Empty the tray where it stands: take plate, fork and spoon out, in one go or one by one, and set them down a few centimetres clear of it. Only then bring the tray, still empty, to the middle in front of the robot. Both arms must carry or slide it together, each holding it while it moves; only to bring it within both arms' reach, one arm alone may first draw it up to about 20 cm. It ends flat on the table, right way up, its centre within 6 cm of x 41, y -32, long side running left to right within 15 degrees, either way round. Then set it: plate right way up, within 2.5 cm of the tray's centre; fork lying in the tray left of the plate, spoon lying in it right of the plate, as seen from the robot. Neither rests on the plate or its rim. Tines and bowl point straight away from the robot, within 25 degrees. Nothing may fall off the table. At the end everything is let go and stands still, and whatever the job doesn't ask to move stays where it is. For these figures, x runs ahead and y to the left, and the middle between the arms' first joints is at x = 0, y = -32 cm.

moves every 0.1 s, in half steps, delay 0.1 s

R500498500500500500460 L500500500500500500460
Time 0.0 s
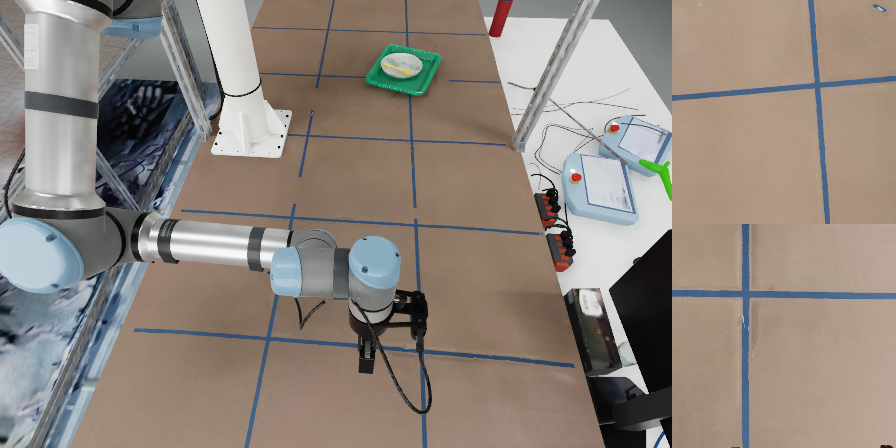C554 R514700313500600492492492401088 L555679740495600500483499402087

R500498500500500500460 L500498500500500500460
R500498500500500500460 L500498500500500500460
hold
R500498500500500500468 L500498500500500500460
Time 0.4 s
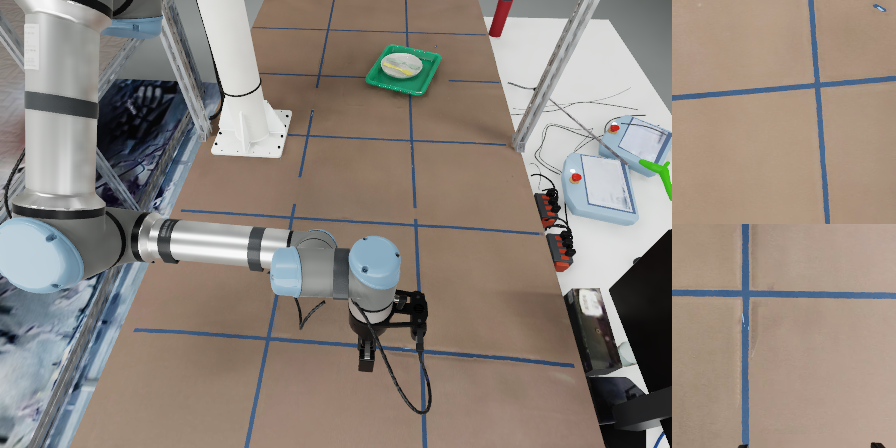C554 R514700313500600492492492401063 L555679740495600500483499402063

R500498500500500500483 L500498500500500500461
L500498500500500500476
L502498500500500500477
L502498500500500500480
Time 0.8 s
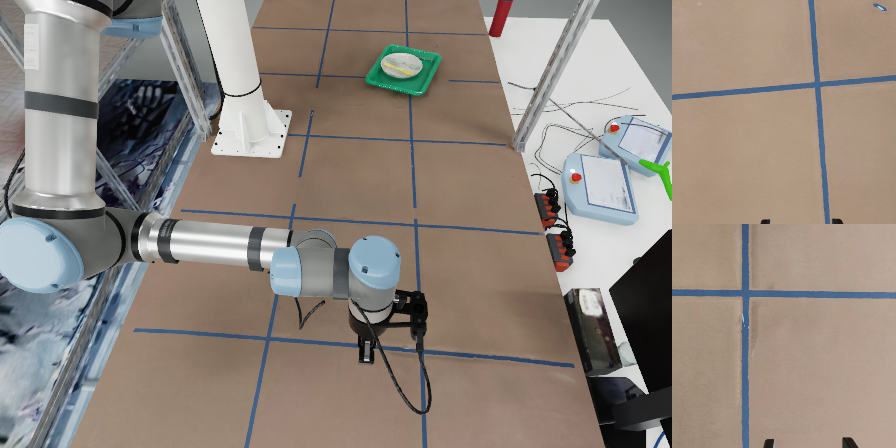C554 R514700313500600492492492401047 L555679740495600500483499401038

L507502491502500500492
L520514467508504503500
L540532431517506506500
L564556381527510509500
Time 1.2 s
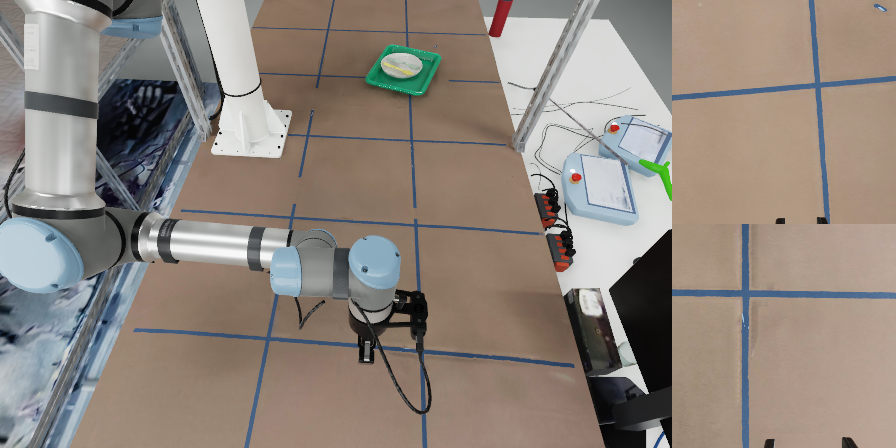C554 R514700313500600492492492401047 L556679738494600502482501402024

L581580327535514508500
L590604269541518505500
L570586306532516502500
L563602264534520498500
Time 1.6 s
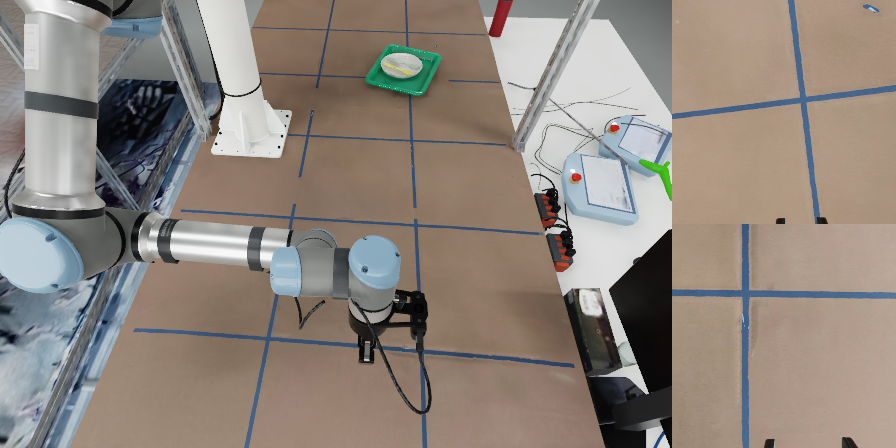C554 R514700313500600492492492401047 L566689717491598517476515404024

L542576321524514497500
L536596270525518493500
L521614217525522487500
L512596261519518488500
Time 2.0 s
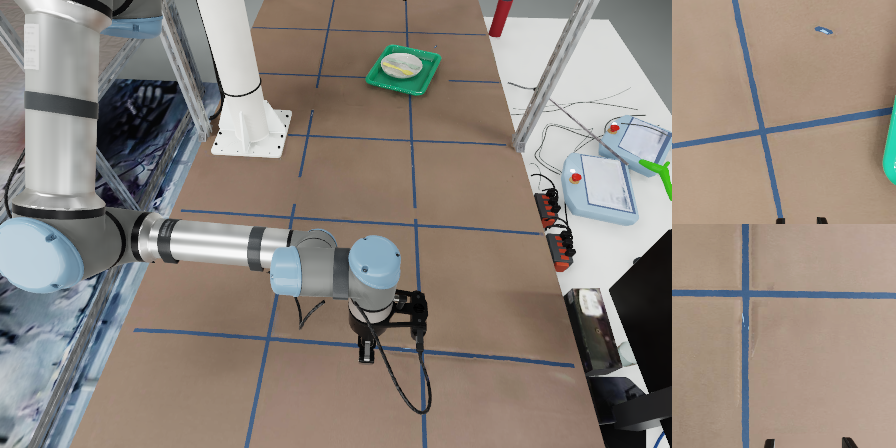C554 R514700313500600492492492401047 L571698696494596528471525408024

L493610217516520484500
L486582288510514487500
L467592252508516485500
L469568314504512487500
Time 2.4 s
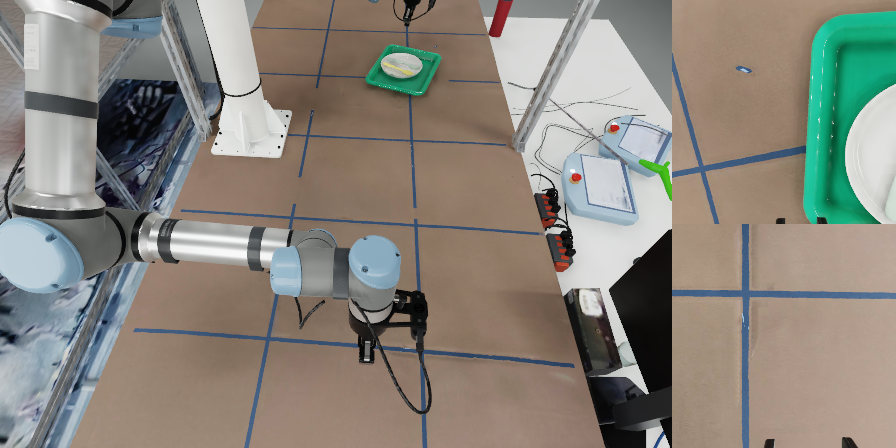C554 R514700313500600492492492401047 L572711662503593536465534413024

L450576280502514486500
L437576270498514484500
L445560315499512488500
L442554324497510488500
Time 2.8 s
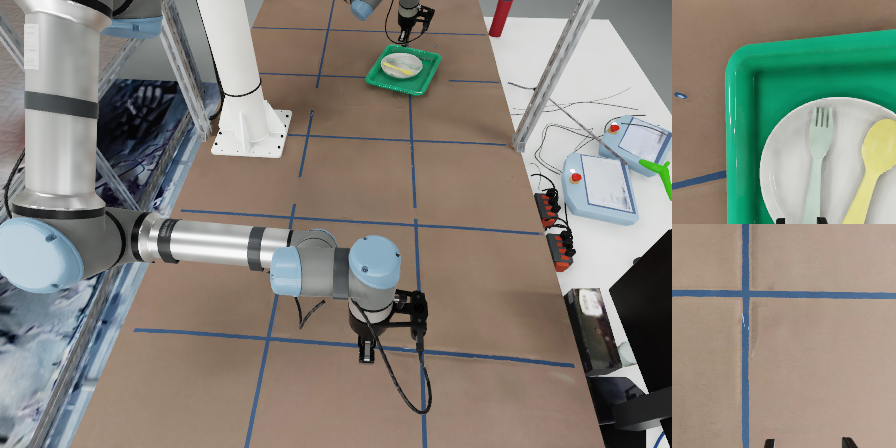C554 R514700313500600492492492401047 L567719639510593536463537415024

L449542365497508490500
L462530406497506494500
L474520441
L486512468
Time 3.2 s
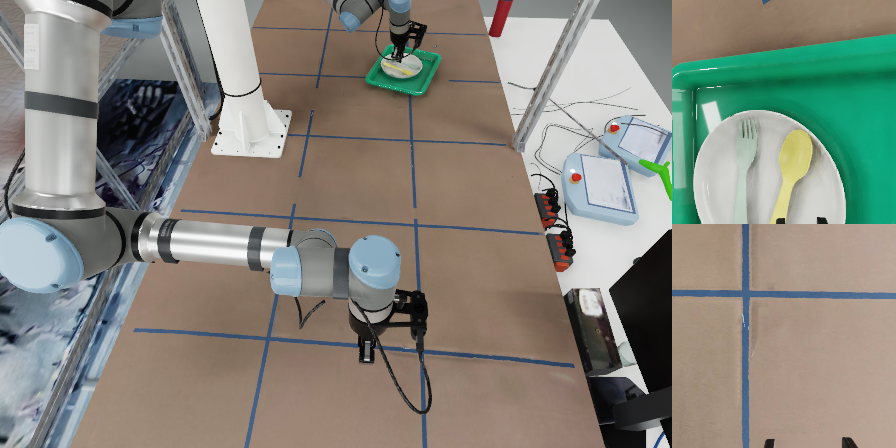C554 R514700313500600492492492401047 L561724621515593535461538416024

L492506483
L495504491
L497502494
hold
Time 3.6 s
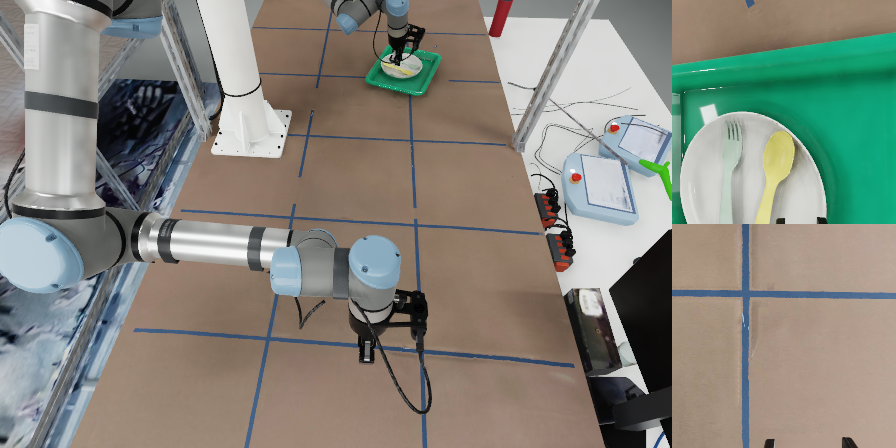C554 R514700313500600492492492401047 L560725619516593534461538416024

hold
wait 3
L498512502
L494524503
L492534503
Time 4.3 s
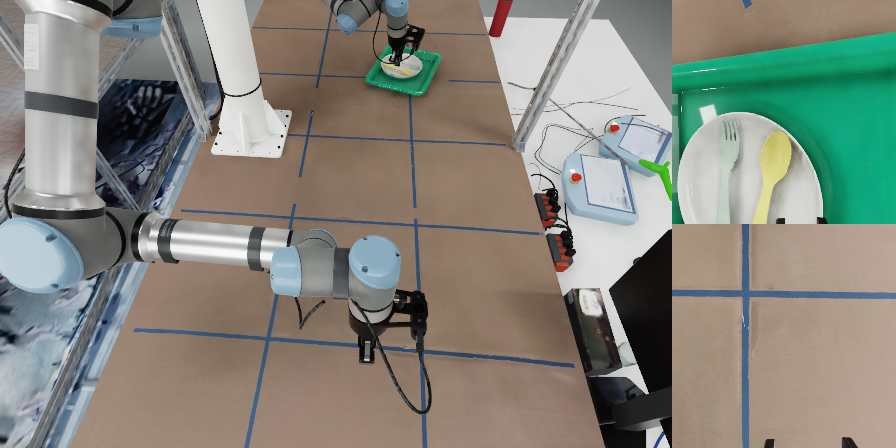C554 R514700313500600492492492401047 L560725619516593534461537416024

L488542501
L490540503
L490538503
L490536503
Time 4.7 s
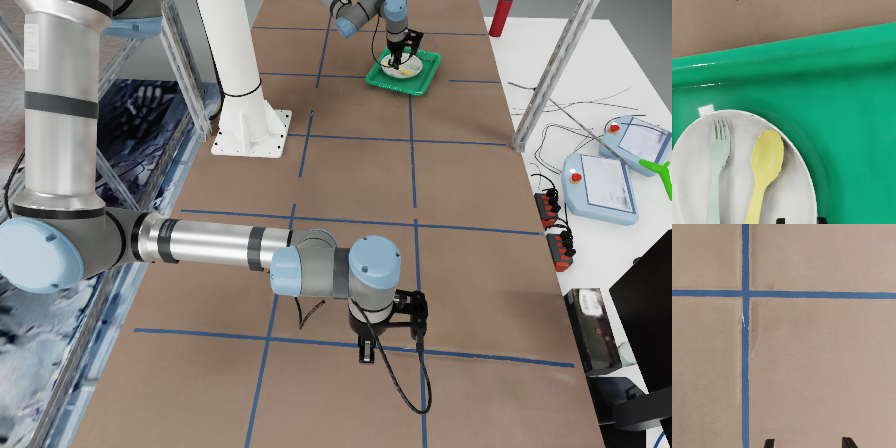C554 R514700313500600492492492401047 L559730619516593534461537416024

L490536503
L490534503
L490532503
L492530503
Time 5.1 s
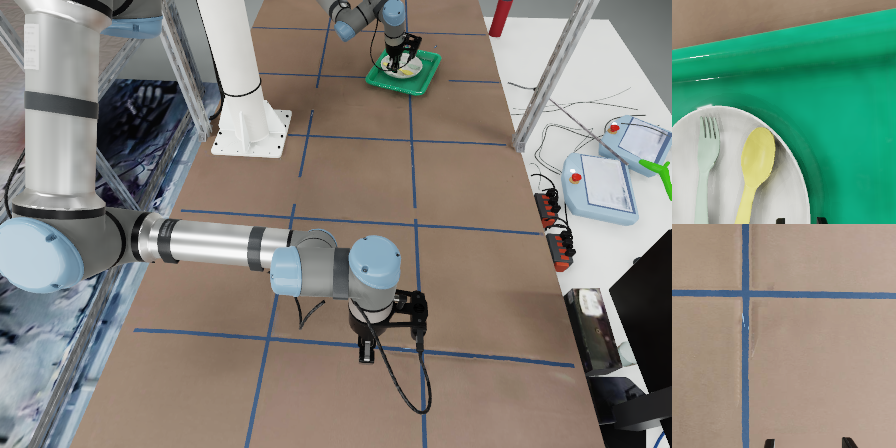C554 R514700313500600492492492401047 L558734619516593534461537416024

L492526503
L494524503
L497520504
L497520504
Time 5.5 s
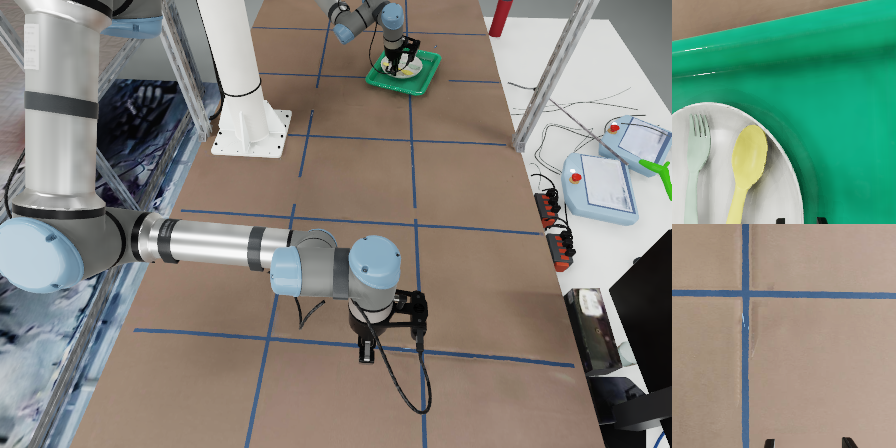C554 R514700313500600492492492401047 L557737619516593534461537416024

L499518506
L499516506
L501514508
L501514508
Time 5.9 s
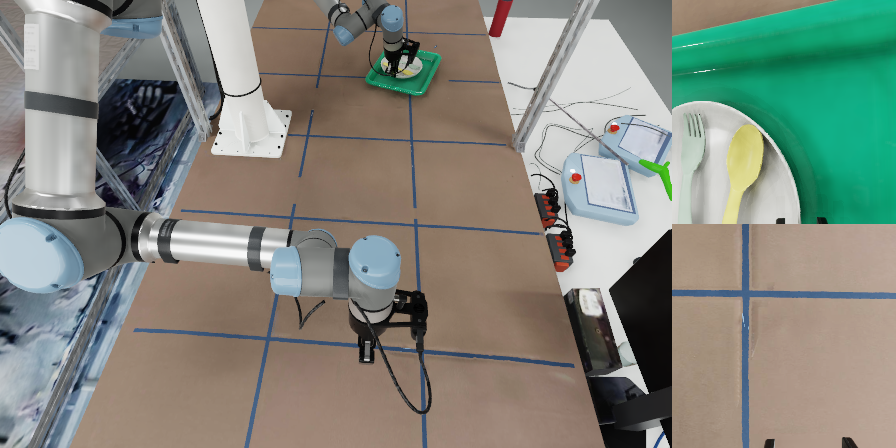C554 R514700313500600492492492401047 L557738619516593534461537416024

L501512508
L501512506
L499512506
L499512506
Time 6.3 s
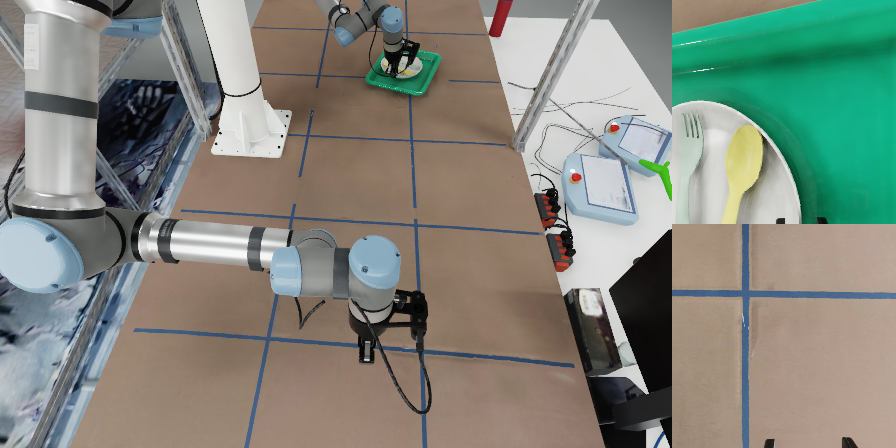C554 R514700313500600492492492401047 L557739619516593534461537416024

L499510506
L501510506
L501510506
L501510506
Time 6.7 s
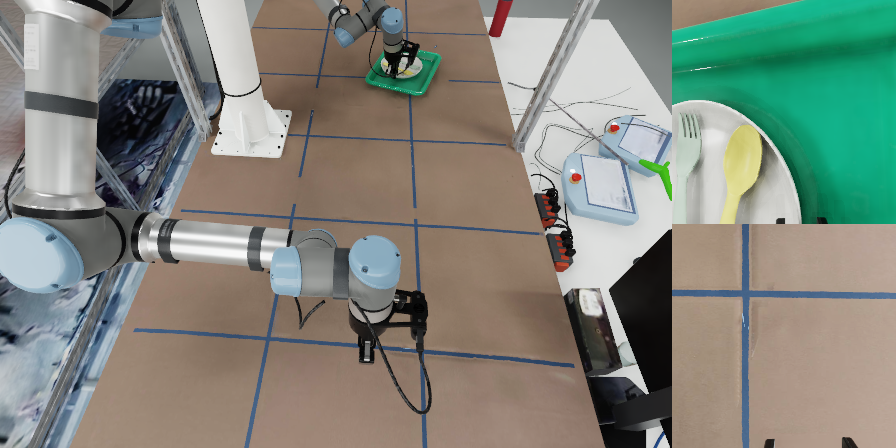C554 R514700313500600492492492401047 L558740620516593534461537416024

L501510506
L501510506
L499510506
L499508504
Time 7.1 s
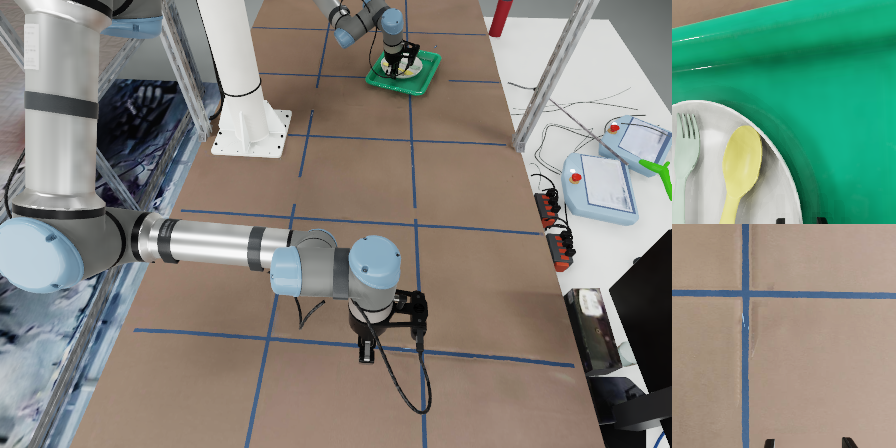C554 R514700313500600492492492401047 L558741620516593534461537416024

L499506504
L499504504
L499504504
L499502504
L498502502
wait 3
L500500500500500500476
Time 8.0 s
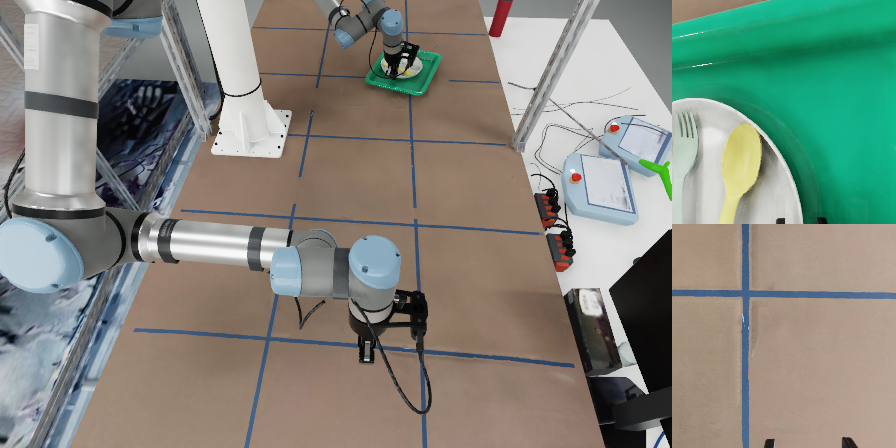C554 R514700313500600492492492401047 L558742621516593534461538416024

L500500500500500500476
L500498500500500500476
hold
L500486500500500500485
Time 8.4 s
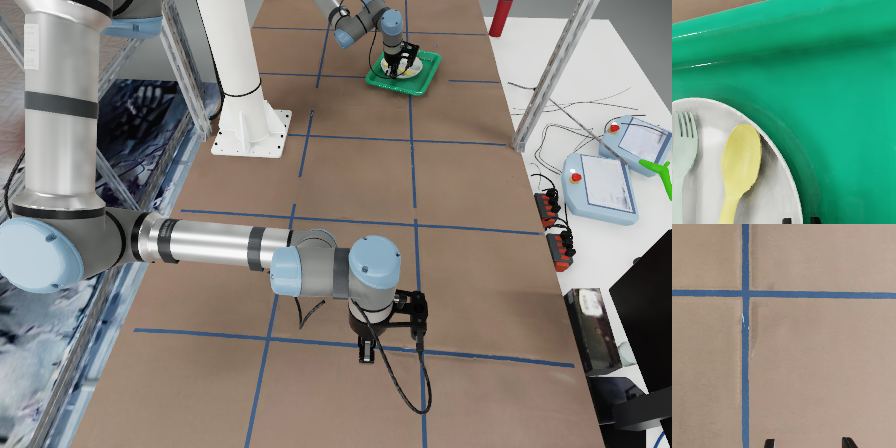C554 R514700313500600492492492401047 L558742621515593534461538416003

L502474500
L502462500
L502454500
L502450500
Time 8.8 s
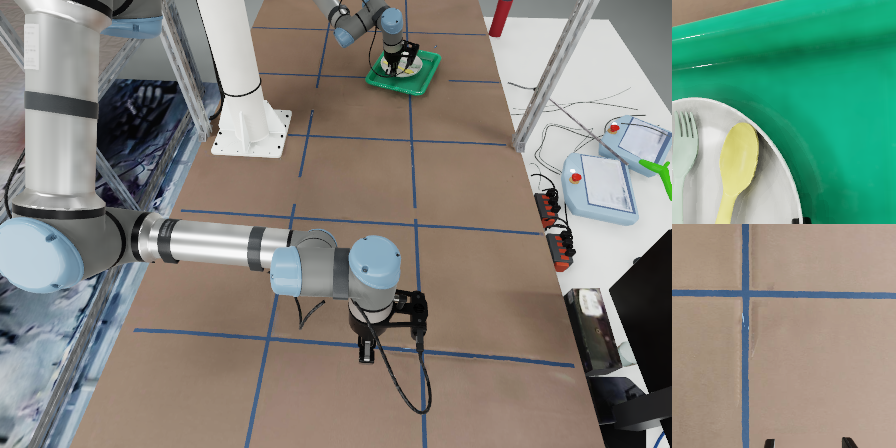C554 R514700313500600492492492401047 L557740621515593535461538416003

L502452500
L502450500
L502450500
L502448500
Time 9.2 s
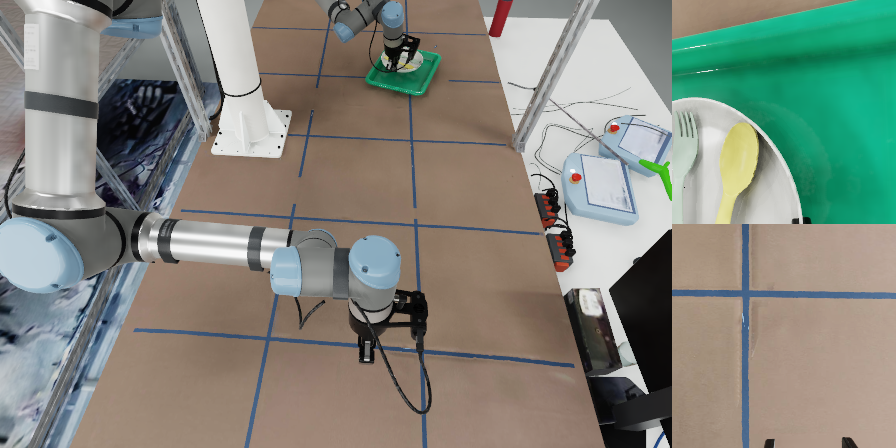C554 R514700313500600492492492401047 L557735621515593535461538416003

L502448500
L502448498
L502450498
L502462500
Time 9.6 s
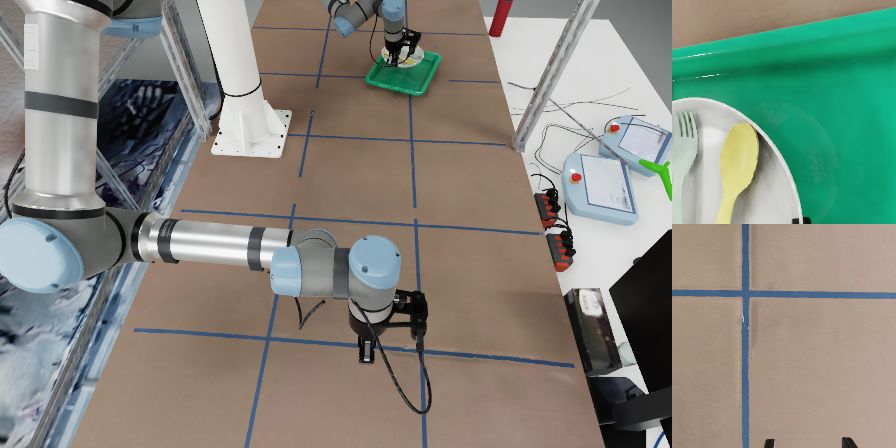C554 R514700313500600492492492401047 L557729621515593535461538416003

L504474500
L504484500
L504490500
L502494500
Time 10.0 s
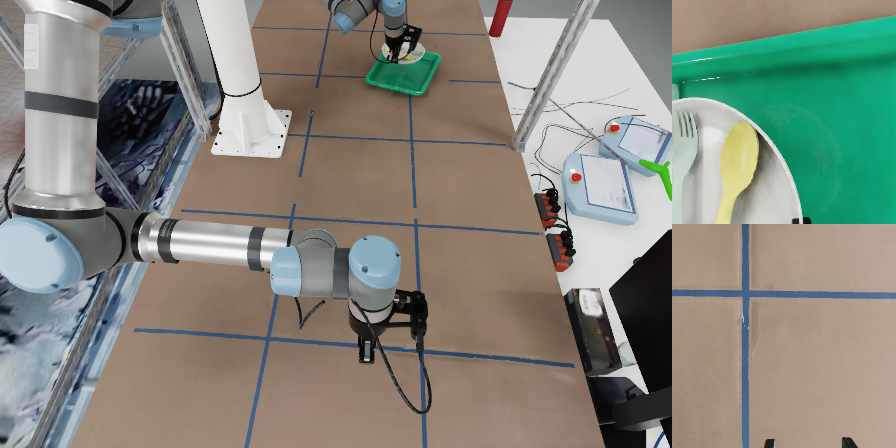C554 R514700313500600492492492401047 L557725621515593535461538416003

L502494498
L502496498
hold
hold
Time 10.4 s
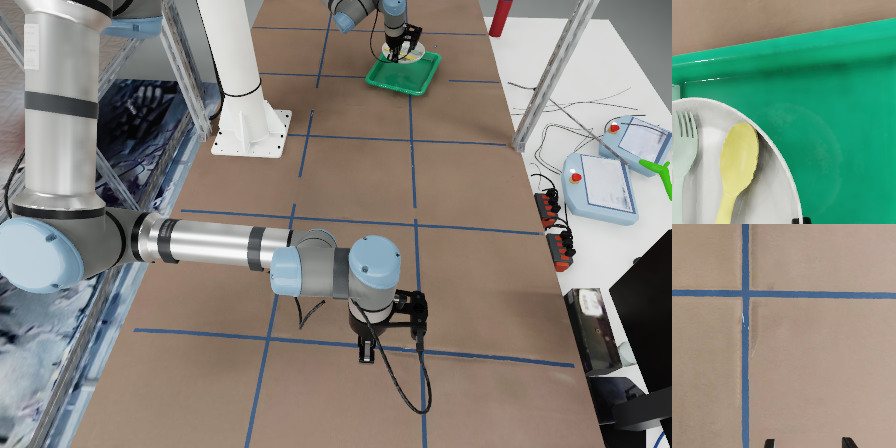C554 R514700313500600492492492401047 L557725621515593534461538416003

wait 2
L491502495500498500497
L464508486498492500497
L424516475498484500497
L376526461496474500497
L331532455496464500497
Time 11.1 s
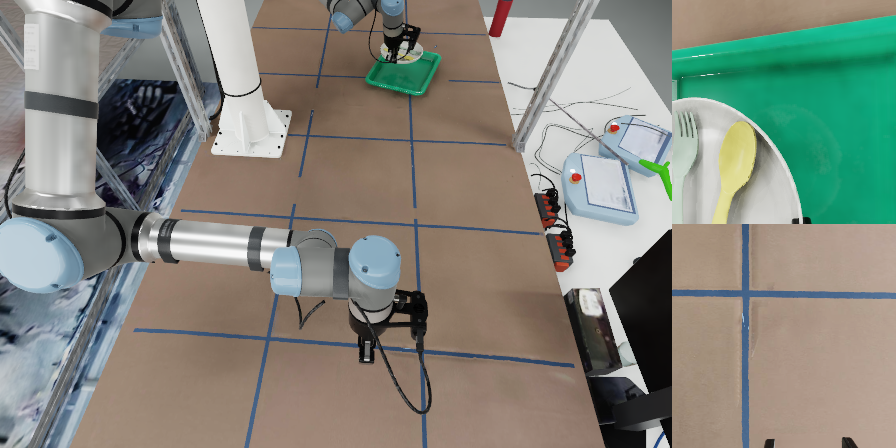C554 R514700313500600492492492401047 L554725619515593534463537415003

L294532451496456500497
L266528451498450502497
L251520457500446502497
L248512465502446502497
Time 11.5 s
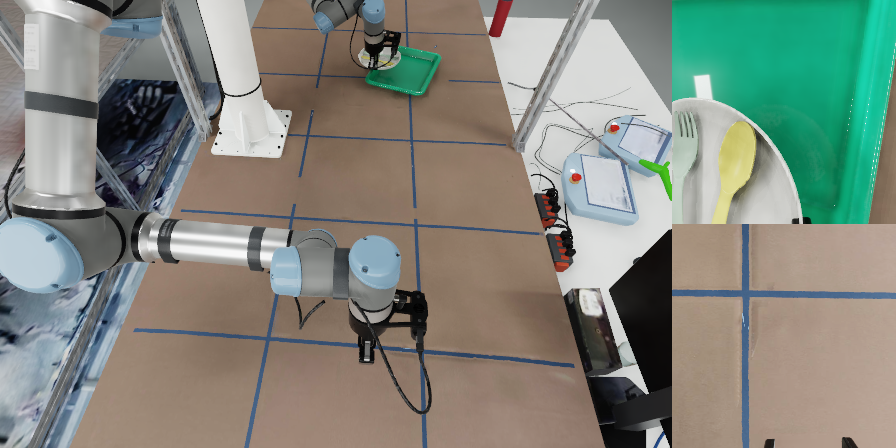C554 R514700313500600492492492401047 L532729613509594534478535409003

L259502476504448501497
L282494485504452500497
L318490495504460500497
L363490499504470500497
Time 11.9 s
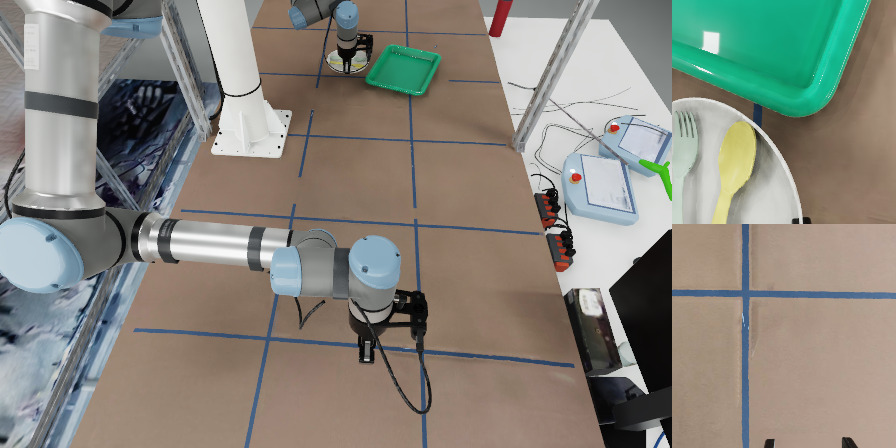C554 R514700313500600492492492401047 L503729609501593536498536407003

L409492501504480500497
L446496503502488500497
L470498504502494500497
L484500502
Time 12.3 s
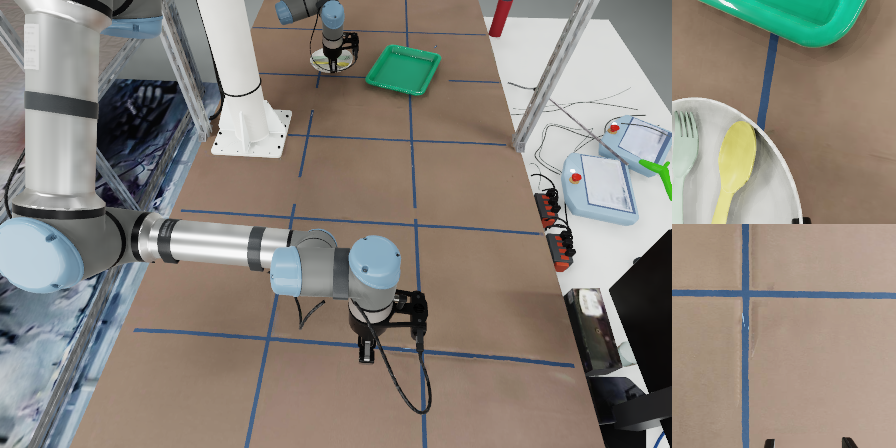C554 R514700313500600492492492401047 L490728609497593537508537407003

L492502503
L494502503
L496502502
hold
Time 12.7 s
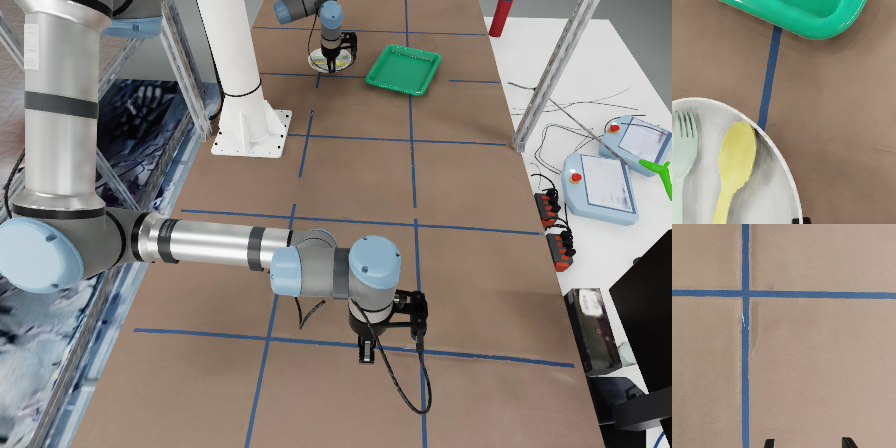C554 R514700313500600492492492401047 L489728609497593537509537408003

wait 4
L502512500
L502522500
L502532500
L502536500
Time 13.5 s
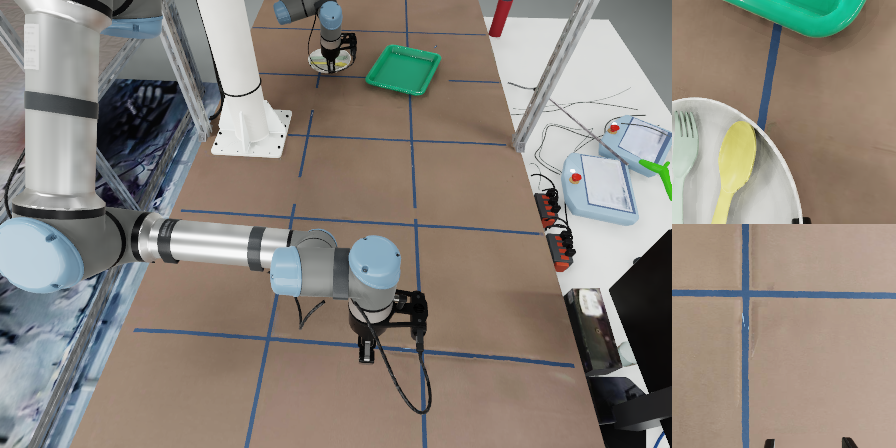C554 R514700313500600492492492401047 L489730609497593537509537408003

L502536500
L502534500
L502530500
L500528500
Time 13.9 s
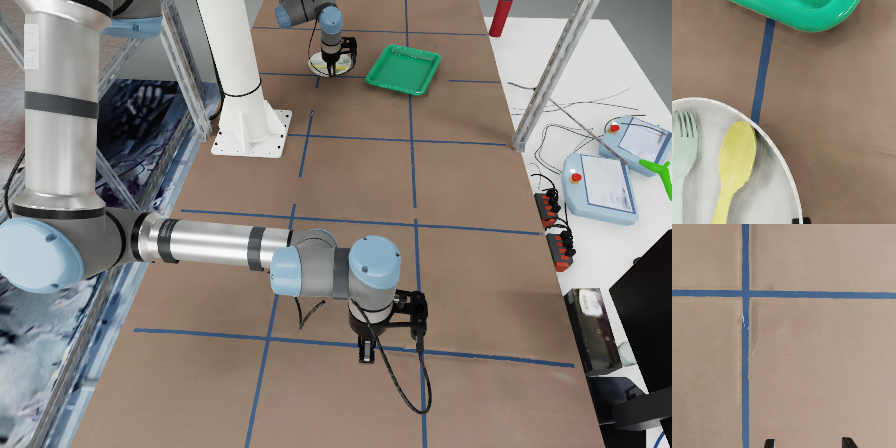C554 R514700313500600492492492401047 L489733609497593537509538408003

L500526500
L500524500
L500522500
L500520500
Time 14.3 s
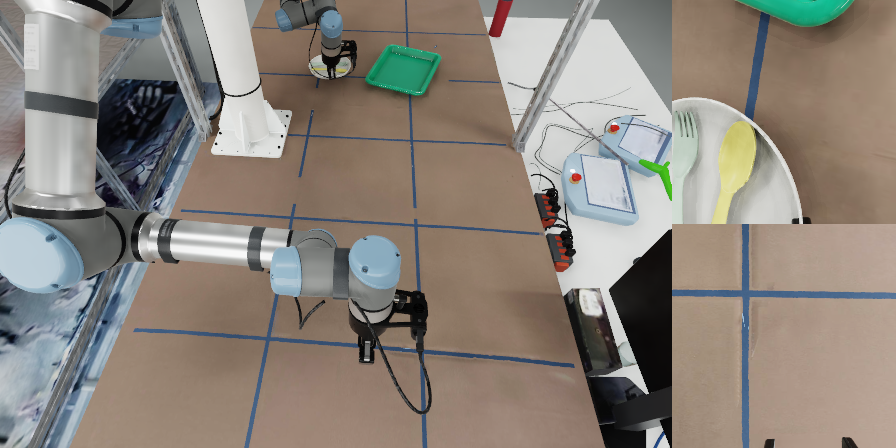C554 R514700313500600492492492401047 L489736609497593537509538408003

L500518500
L502516500
L502516500
L502514500
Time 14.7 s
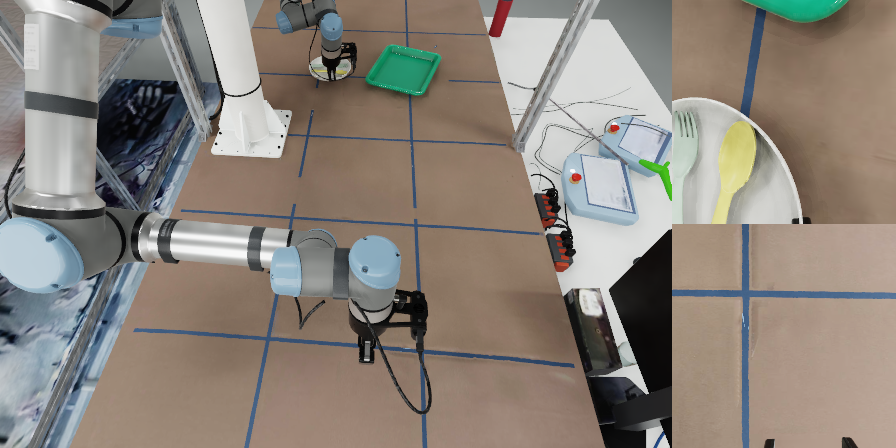C554 R514700313500600492492492401047 L489738609497593537509538408003

L500514498
L500512498
L500510498
L500510498
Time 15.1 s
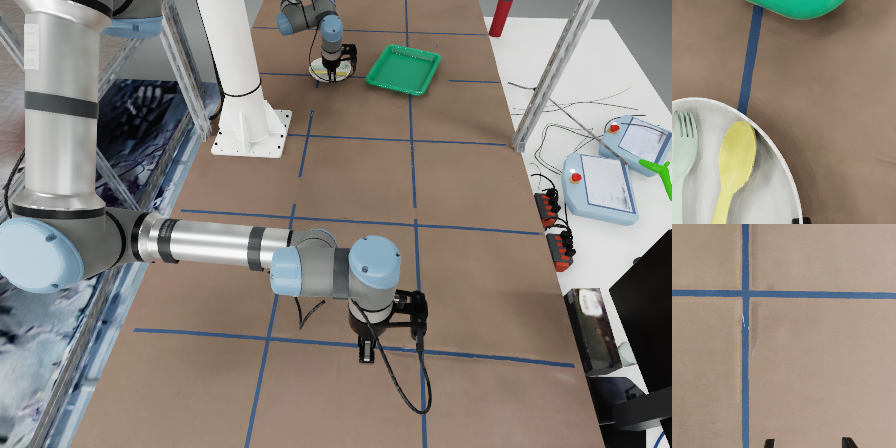C554 R514700313500600492492492401047 L489740609497593538509538408003

L500510498
L500510498
L500510498
L502510498
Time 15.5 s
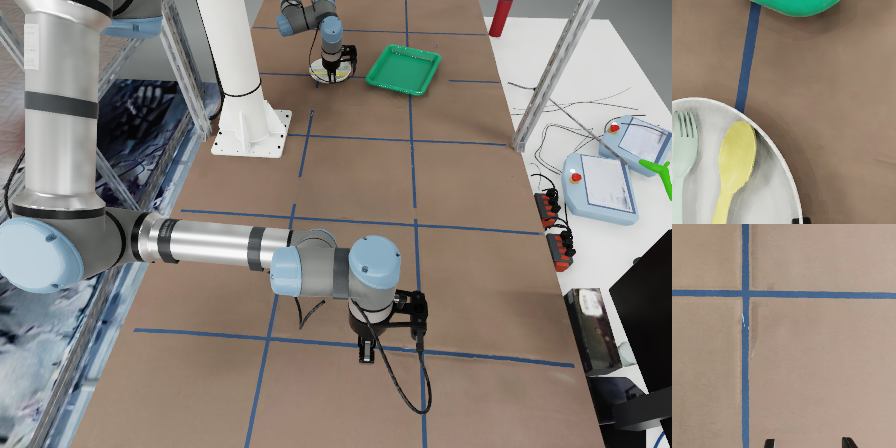C554 R514700313500600492492492401047 L489741609497593538509538408003

L502510498
L502510498
L500510498
L500508498
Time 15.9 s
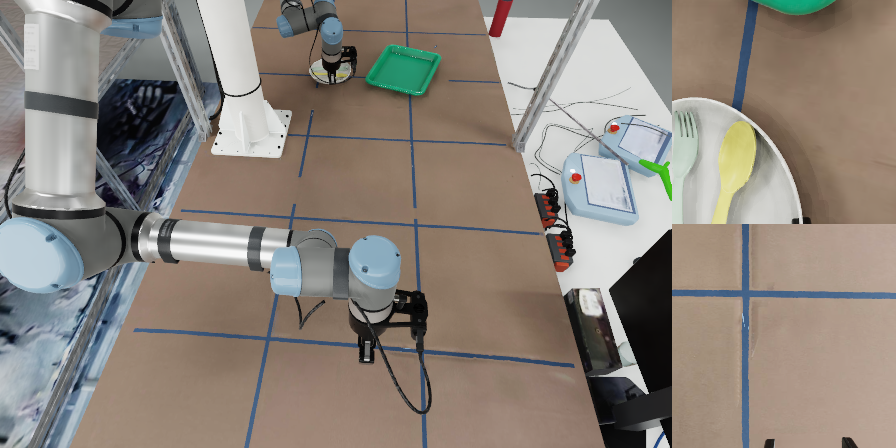C554 R514700313500600492492492401047 L489742609497593538509538408003

L500506498
hold
hold
hold
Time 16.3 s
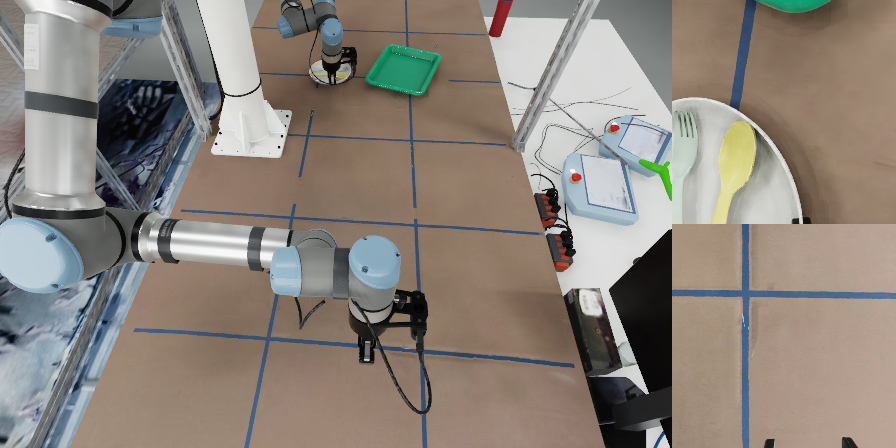C554 R514700313500600492492492401047 L489743609497593538509538408003

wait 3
L500498500500500500521
L500496500500500502521
L501486496500500502521
L501474492500500502521
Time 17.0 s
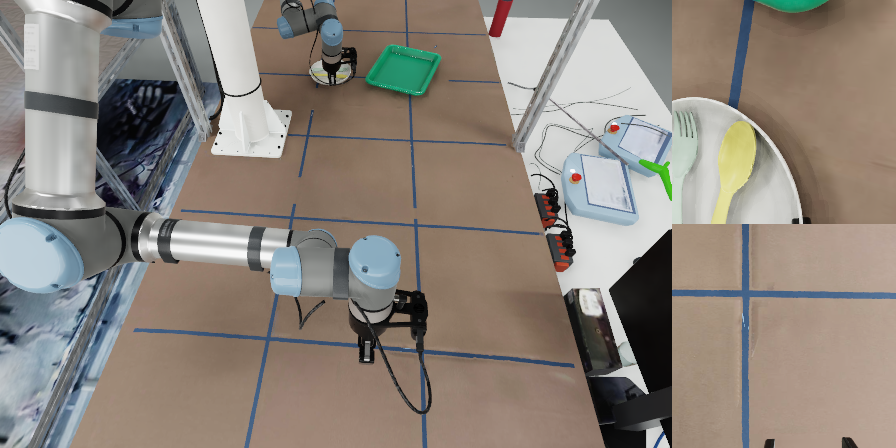C554 R514700313500600492492492401047 L489743609497593537509538408006

L502464488500500500515
L502466488
L503462492
L501460496
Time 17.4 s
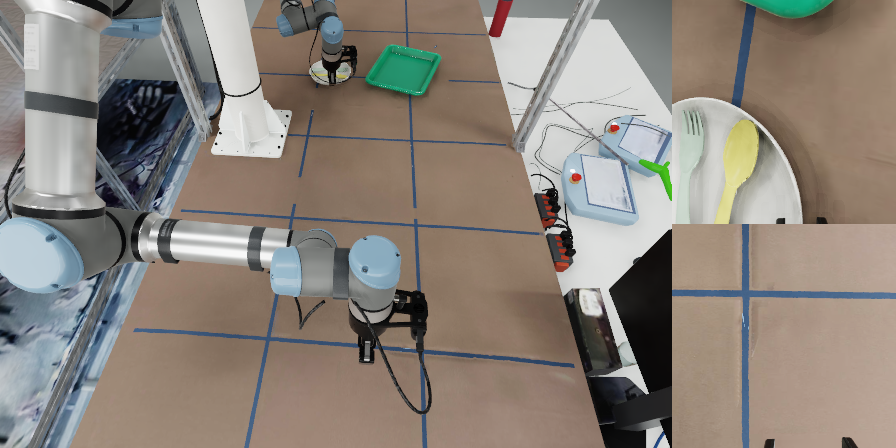C554 R514700313500600492492492401047 L489739607496593538508538408024

L502454498
L502452500
L502448500
L502448500
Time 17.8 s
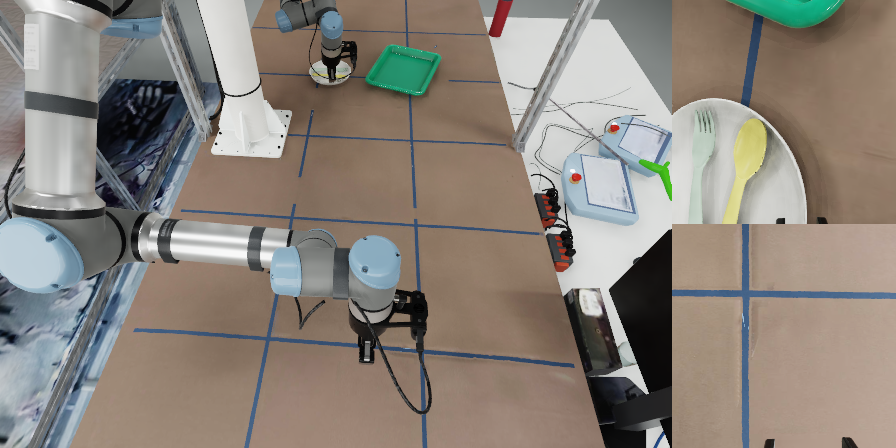C554 R514700313500600492492492401047 L489735607497593538509538408024

L502448500
L502458500
L502470500
L502482500
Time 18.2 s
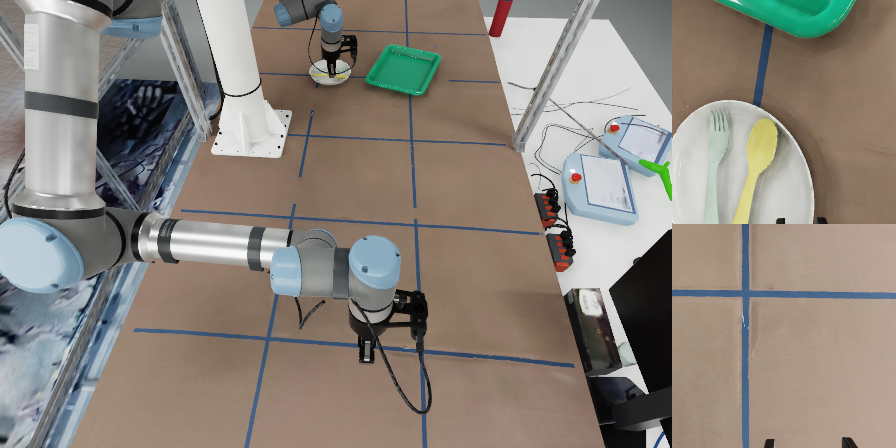C554 R514700313500600492492492401047 L489729607497593538509538408024

L502490500
L502494502
L500496502
hold
